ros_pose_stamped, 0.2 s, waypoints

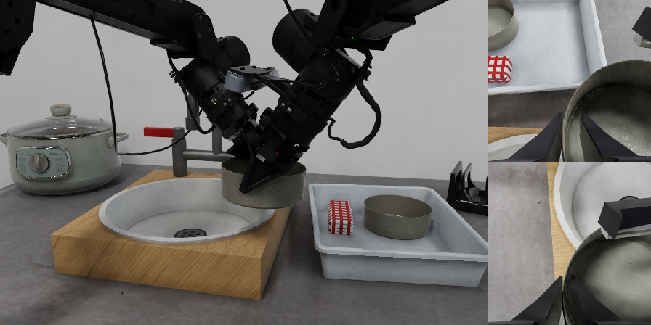R 264 4 152, 9 57 -82, 99 -14 1, 6. L 367 -15 147, -4 -65 -76, -100 1 4, 13. Camera -215 -75 311, 95 17 -26, 18 -98 0
right_pose: {position: {x: 0.2639, y: 0.0044, z: 0.1522}, orientation: {x: -0.720, y: -0.625, z: -0.230, w: 0.195}}
right_gripper: {position: 0.0064}
left_pose: {position: {x: 0.3672, y: -0.0155, z: 0.1469}, orientation: {x: 0.664, y: -0.662, z: 0.231, w: 0.260}}
left_gripper: {position: 0.0127}

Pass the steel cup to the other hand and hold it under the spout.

right_pose: {position: {x: 0.2598, y: 0.0040, z: 0.1527}, orientation: {x: -0.719, y: -0.626, z: -0.223, w: 0.203}}
right_gripper: {position: 0.0242}
left_pose: {position: {x: 0.3712, y: -0.0122, z: 0.1454}, orientation: {x: 0.661, y: -0.665, z: 0.237, w: 0.255}}
left_gripper: {position: 0.0000}
